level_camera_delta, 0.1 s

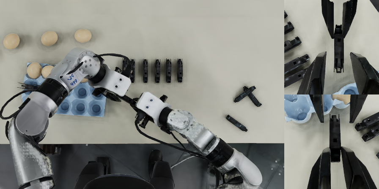R 27 823 115, -71 58 39, 49 1 87, 14. L -11 797 137, 56 76 -32, -49 0 -87, 32. Camera 864, 6 98 17, 100 -6 0

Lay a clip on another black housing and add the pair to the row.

R500500500500500500486 L477485502504494506497
